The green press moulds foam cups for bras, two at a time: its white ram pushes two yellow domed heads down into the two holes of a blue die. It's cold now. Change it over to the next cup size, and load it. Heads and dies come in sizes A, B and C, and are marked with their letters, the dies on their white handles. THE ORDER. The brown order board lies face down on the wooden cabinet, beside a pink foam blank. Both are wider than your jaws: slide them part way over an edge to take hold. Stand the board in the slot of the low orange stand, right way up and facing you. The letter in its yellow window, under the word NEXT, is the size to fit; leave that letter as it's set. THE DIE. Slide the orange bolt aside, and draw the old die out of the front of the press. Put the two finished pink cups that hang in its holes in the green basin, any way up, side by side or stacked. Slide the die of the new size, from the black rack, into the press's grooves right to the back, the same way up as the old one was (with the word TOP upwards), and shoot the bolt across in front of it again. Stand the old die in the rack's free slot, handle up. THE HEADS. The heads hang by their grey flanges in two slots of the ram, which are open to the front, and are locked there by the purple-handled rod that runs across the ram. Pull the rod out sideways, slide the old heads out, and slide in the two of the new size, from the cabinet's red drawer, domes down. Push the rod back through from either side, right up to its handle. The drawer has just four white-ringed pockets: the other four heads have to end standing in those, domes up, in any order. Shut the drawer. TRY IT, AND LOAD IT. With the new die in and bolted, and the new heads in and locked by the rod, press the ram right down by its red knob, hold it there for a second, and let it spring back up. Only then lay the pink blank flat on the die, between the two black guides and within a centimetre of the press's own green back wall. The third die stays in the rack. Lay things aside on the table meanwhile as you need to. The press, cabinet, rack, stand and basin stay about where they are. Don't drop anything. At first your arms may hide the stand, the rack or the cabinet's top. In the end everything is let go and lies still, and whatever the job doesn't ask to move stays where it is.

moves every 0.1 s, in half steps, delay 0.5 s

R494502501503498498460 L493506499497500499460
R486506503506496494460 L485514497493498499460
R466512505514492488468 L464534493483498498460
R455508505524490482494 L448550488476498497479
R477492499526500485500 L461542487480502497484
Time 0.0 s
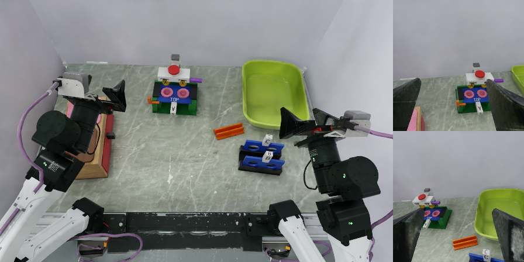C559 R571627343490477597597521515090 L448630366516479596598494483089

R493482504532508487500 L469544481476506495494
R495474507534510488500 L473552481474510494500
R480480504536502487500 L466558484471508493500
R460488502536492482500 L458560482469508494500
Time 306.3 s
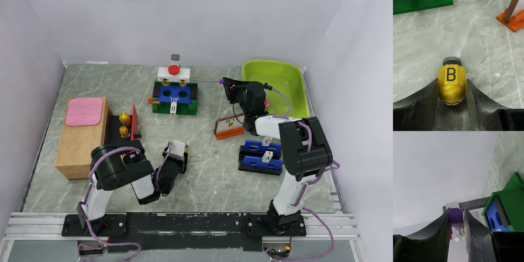C559 R540693422482522596499597477016 L496731364531521593595498469035

L491506505502496508490
L490506503502496508490
L492506502500496509490
L490506503499496507490
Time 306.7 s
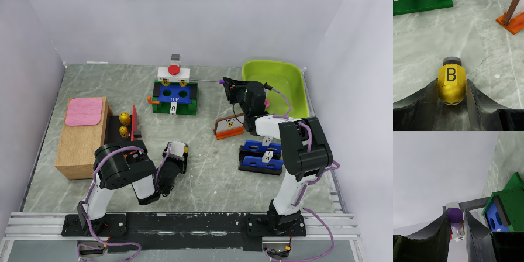C559 R540693422482522596499597477016 L496731365530520593595497469035

L490506503499496507490
L490506503500494509490
L492506502500496509490
L490506503500496509490
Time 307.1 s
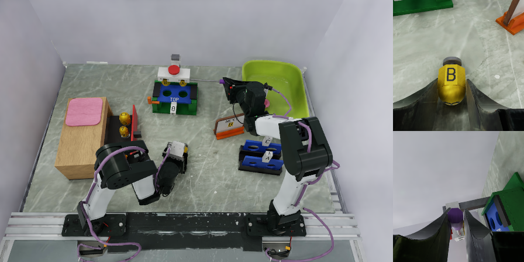C559 R540693422482522596499597477016 L496731365531519593595497469035

L492506502499496507490
L490502503499496507521
L489498501499496507521
L489480497500494509520
L493452495502496503500
L492420493503496501500
L493396495505494497500
L492392518511490496500
L488406536512486498500
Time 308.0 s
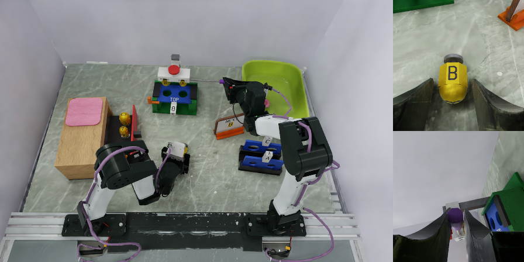C559 R540693422482522596499597477016 L496732364530521593595499469054

L486428565516480500500
L489430588521478500500
L493424602525476495500
L497428602527478494500
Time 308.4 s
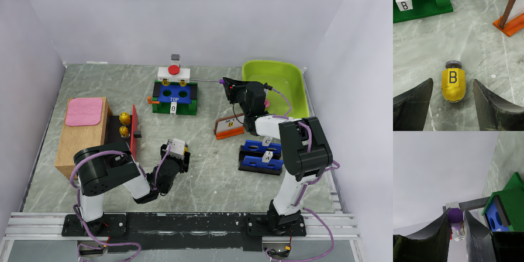C559 R540693422482522596499597477016 L496723363531521593595499468055

L501430600528480493500
L503422604531482490500
L503424580528486489500
L503420580528486489500
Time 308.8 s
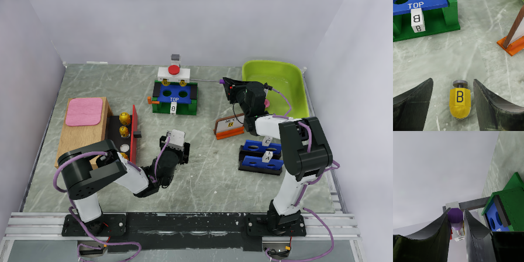C559 R540693422482522596499597477016 L494716370526518595596501474055

L503420583530486488500
L504418598532484487500
L500428578525486488500
L499432572525488491500
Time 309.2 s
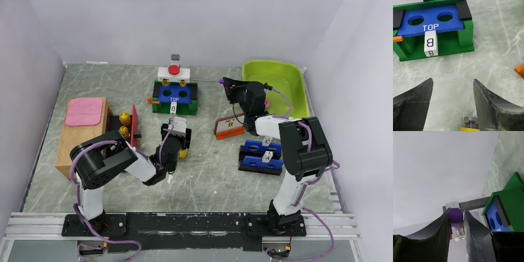C559 R540693422482522596499597477016 L494714383517511598598504483055

L500432566524490489500
L504436573524490489500
L498442558520492491500
L498448549517494493500
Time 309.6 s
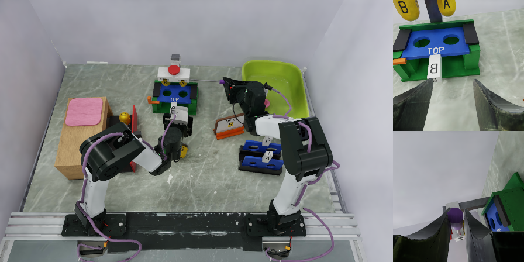C559 R540693422482522596499597477016 L494710395511504599599504489055

L500450541517496493500
L503450542516496491500
L500454541514496492500
L499454535514496492500
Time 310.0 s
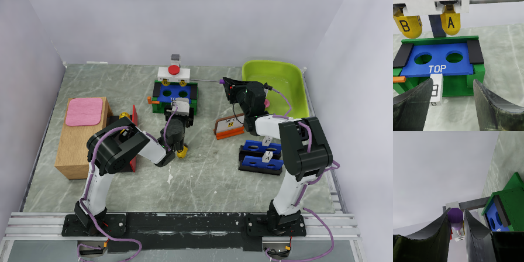C559 R540693422482522596499597477016 L494708405507498600600503493055

L498454533512496493500
L500458532512496493500
L500460532511496496500
L499462530511496496500
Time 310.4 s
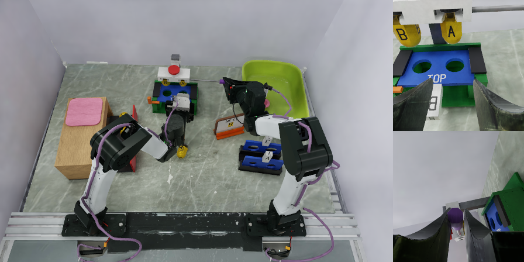C559 R540693422482522596499597477016 L495707408507497600600502493055

L497462524510496497500
L496462521510496497500
L496460518510496497500
L496460518510496497500
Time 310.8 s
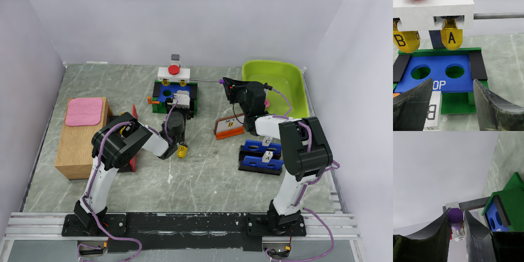C559 R540693422482522596499597477016 L495707411506495600600501494055

L496460518510496497500
L495462516510496497500
L495462516510496497500
L495462516510496497500
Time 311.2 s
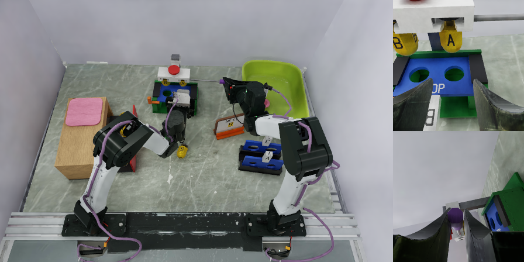C559 R540693422482522596499597477016 L495707413507495600600501493055

L495462516510496497500
L495462516510494497500
L495462516510494497500
L496466514509496495500
L493472508507496496500
L493474508505496497500
L493474508505496497500
L493474508505496497500
L493474508505496497500
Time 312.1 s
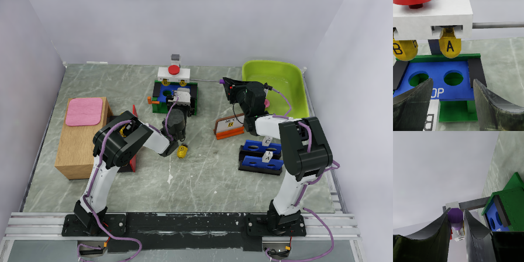C559 R540693422482522596499597477016 L496706414507494600600501493055

L495474507505496497500
L495474507505496497500
L497476506505496497500
L497480504505496497500
L496480505505496497500
L497482502505496497500
L495482503505496497500
L495482503
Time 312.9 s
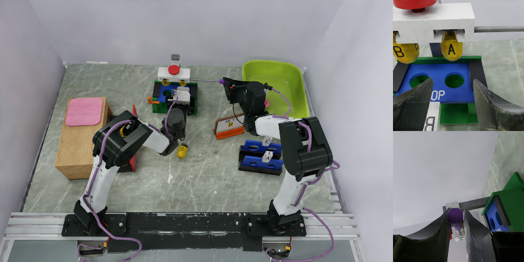C559 R540693422482522596499597477016 L495705415506493600600501494055

L495482503505496497500
L495482503505496497500
L495482503505496497500
L497482502505496497500
L497482502505496497500
L497482502505498497500
L497482502504498495500
L497482502504498495500
L497482502504498495500
L497482502504498495500
L497482502504498495500
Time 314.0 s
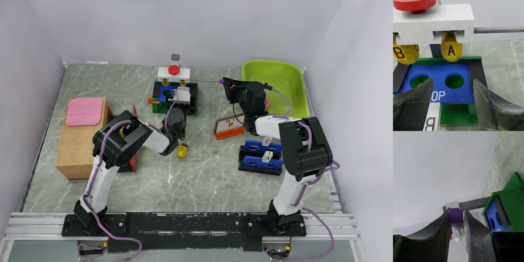C559 R540693422482522596499597477016 L495705415506493600600501494055

L497482502504498495500
L498482501504498495500
L498484501
L500484500
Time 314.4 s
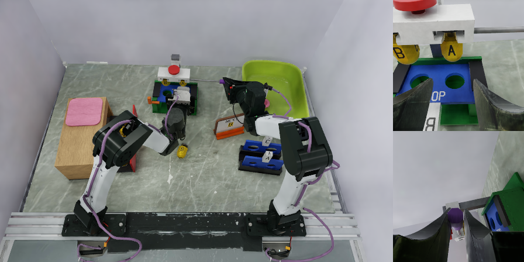C559 R540693422482522596499597477016 L495705415506493600600501494055

L500486500
L500486500
L500486500
L500488500
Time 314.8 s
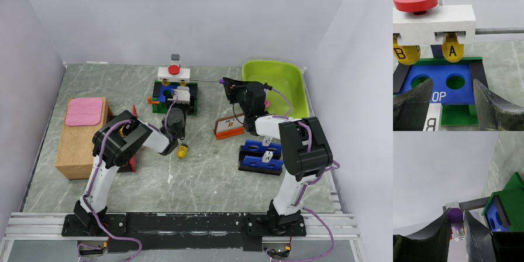C559 R540693422482522596499597477016 L495704415506492600600501494055

L500488500
L500488500
L500488500
L500488504
L500490509
L501496522
L501504531
L502514540
L503534539496500505500
L507548533490502508500
L510550526490504510500
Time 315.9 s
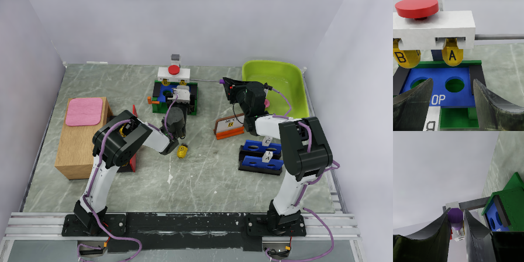C559 R540693422482522596499597477016 L495703416505491599600500495055

L513544520489506509500
L513538520489508509500
L513540516489508509500
L513536516490508508500
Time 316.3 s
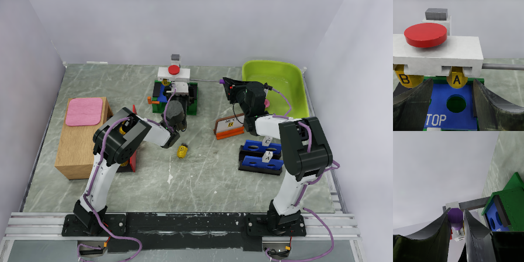C559 R540693422482522596499597477016 L494699423501486599600496498055

L510528515492506507500
L510524510492506507500
L509522509494506506500
L508520507495506503500
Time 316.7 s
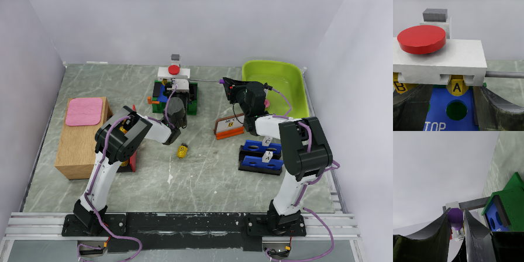C559 R540693422482522596499597477016 L494699426501487599600497498055

L507520505495504503500
L507520505495504503500
L507520505495504503500
L507520505495504503500
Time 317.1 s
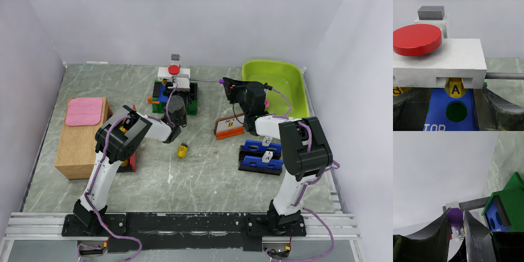C559 R540693422482522596499597477016 L495700427502488599600498498055

L507520505495504503500
L507518505497504502500
L506518503497504502500
L506518503497504502500
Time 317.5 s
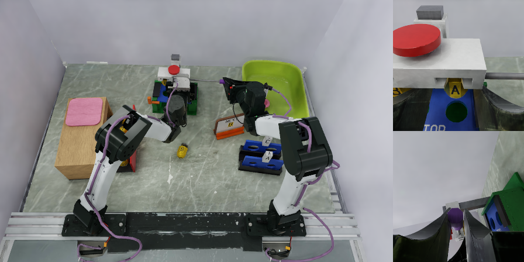C559 R540693422482522596499597477016 L495700427503489599600499497055

L506518503497504502500
L506518503497504502500
L506518503497504502500
L506518503497504502500
L506518503
L505516502
L504514500
L503514498
L503514496
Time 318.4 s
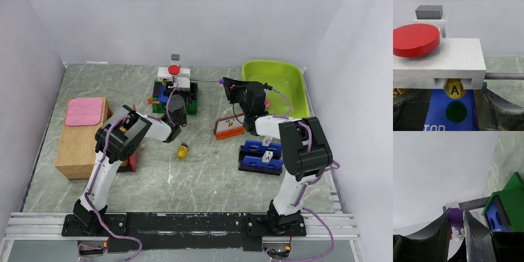C559 R540693422482522596499597477016 L495700427503489599600499497055

L503514496
L503514496
L503512496
L503512496
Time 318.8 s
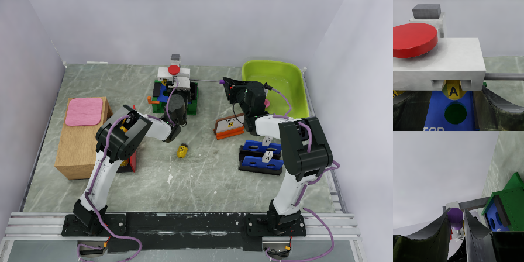C559 R540693422482522596499597477016 L495700428504489599600499496055

L503514496
L503512496
L503512496
L501512497
L503514496
L503512496
L503512496
L503512496
L503512496
L503514496
L503512496
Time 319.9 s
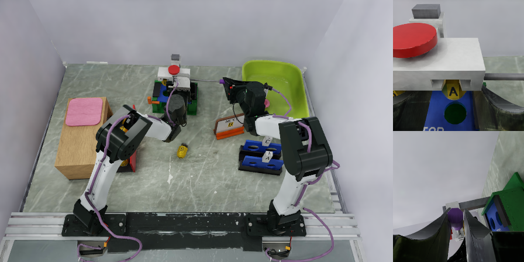C559 R540693422482522596499597477016 L495700428504489599600499496055

L503512496
L501510497
L501510497
L501510497
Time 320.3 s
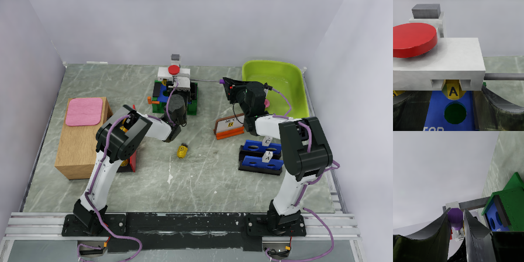C559 R540693422482522596499597477016 L495701428504489599600499496055

L503510496
L501510497
L501510497
L501508497
L501508497
L501508497
L501508497
L501508497
L501508497
L501506497
L501506497
L501504497
L502504495498500501460
L501504493498500501460
L500504484498500501460
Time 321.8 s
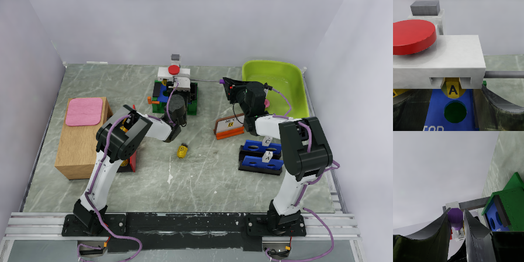C559 R540693422482522596499597477016 L495701428504490599600499496055

L498502476499500503471
L496502463499500503471
L493502454499498503471
L491502446496496505490
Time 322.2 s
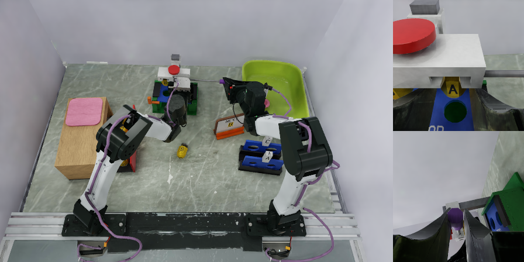C559 R540693422482522596499597477016 L496702428504490599600499495030

L490502441496496505490
L490500437497496506490
L487498432497496506490
L485496424497494506490
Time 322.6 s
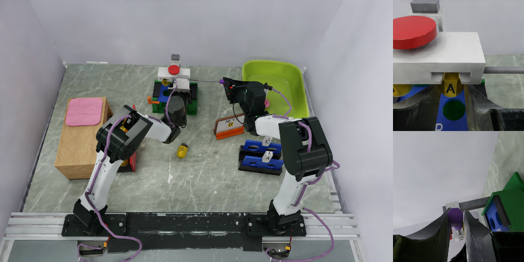C559 R540693422482522596499597477016 L496702426505489599600497494030

L485482419497494504490
L482450426501492497490
L478430432501492493490
L472434445491490491490
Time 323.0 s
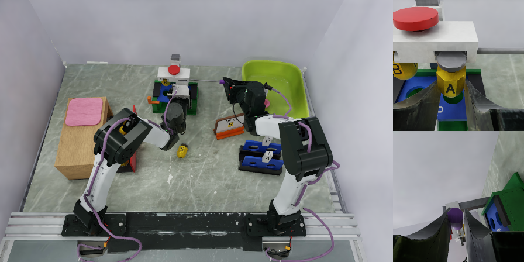C559 R540693422482522596499597477016 L496703419506490599600498493030

L466454450483490494490
L466472455472492495490
L465488453467492498490
L466500450463494500490
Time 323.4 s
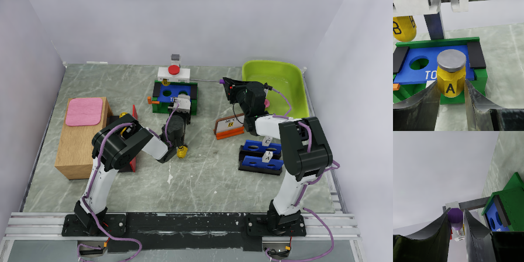C559 R540693422482522596499597477016 L495709407509499600600504492030

L465506449462494501490
L465510446461494503490
L468510447461496503490
L471506448460498502490
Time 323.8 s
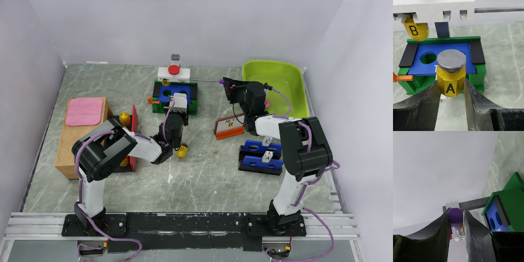C559 R540693422482522596499597477016 L492703400507507599600501493030

L476494452463498500490
L477484455464498497490
L478478457466496496490
L474480457466496496490
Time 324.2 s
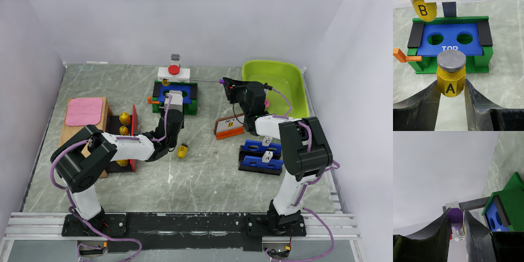C559 R540693422482522596499597477016 L488705394505526596600502494030

L470482457467496498490
L467482457465496499490
L470480457466496501490
L473480460465496499490
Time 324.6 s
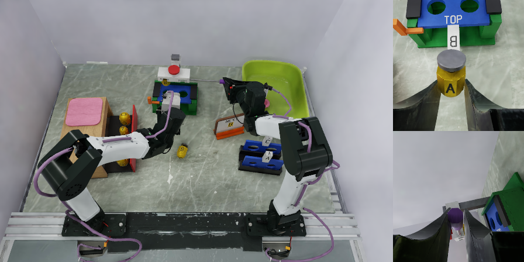C559 R540693422482522596499597477016 L485709386505546588600503493030

L473484460465496499490
L476494465463496500490
L480506468459496500490
L487520477454498503490
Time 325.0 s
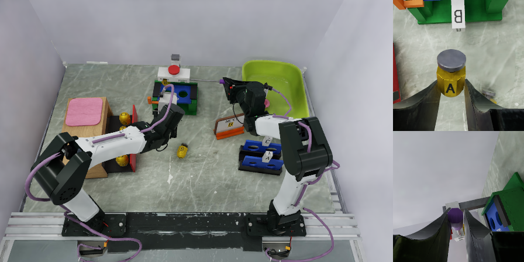C559 R540693422482522596499597477016 L482710380504563577600503493030

L489538481447498504490
L489548481444500506490
L489546476444500506490
L492540477446500505490
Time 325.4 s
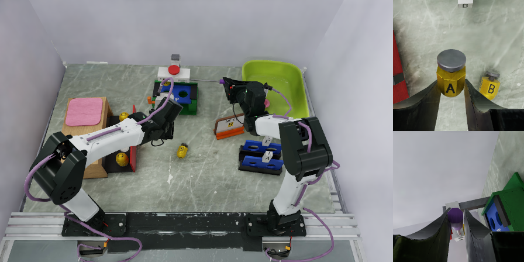C559 R540693422482522596499597477016 L479711375503577564600501493030

L494538476447502504490
L492536477456502504490
L489536476463504504490
L488532479474504503490
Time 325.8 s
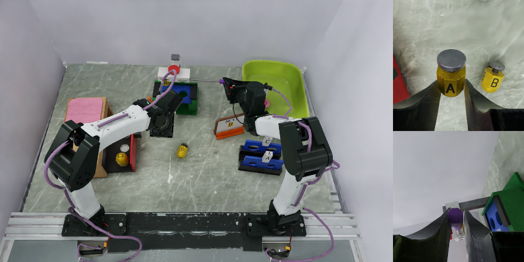C559 R540693422482522596499597477016 L478717374501591542600501494030

L490524487486506503490
L493514495494506501490
L492510498
L493512499
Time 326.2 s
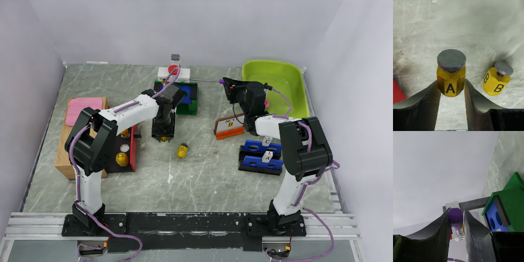C559 R540693422482522596499597477016 L479725372500598518600501496030

L491518500
L490524499
L486526496
L486526496
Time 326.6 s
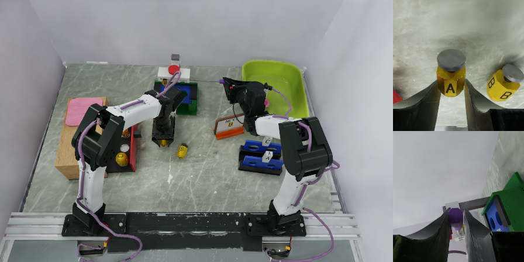C559 R540693422482522596499597477016 L478730370499600510600501496030

L486518496
L487512498
L487508498
L487506498
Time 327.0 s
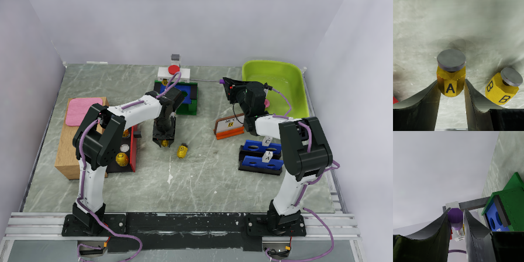C559 R540693422482522596499597477016 L479732371500599510600500496030

L486506496
L486506496
L487506493
L485506494498504505490
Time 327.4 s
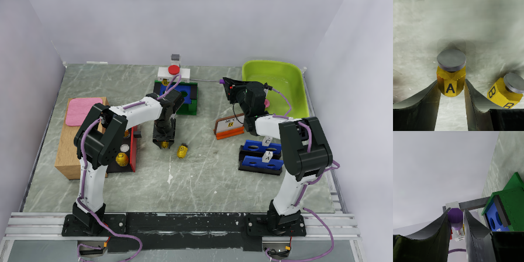C559 R540693422482522596499597477016 L479734371500599510600500496030

L485506494
L485504494
L486504496
L486504496
L486504496
L486504496
L486502496
L488502495
L488498495499502503523
L488492495499502503523
L490472494499502503522
L490450494
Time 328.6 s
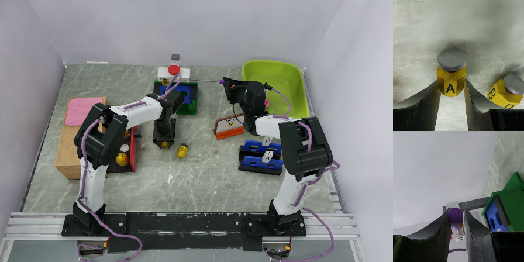C559 R540693422482522596499597477016 L479734371500599510600500495030

L493420492
L502392495503504501500
L524386489504512500500
L540392473504520500500
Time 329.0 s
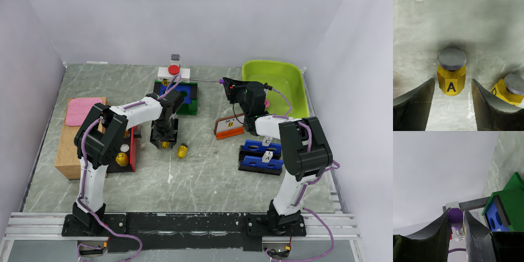C559 R540693422482522596499597477016 L479734371500600510600500494051

L558418456503530501500
L566442445501534502500
L557456450499532503500
L544472464501526502505
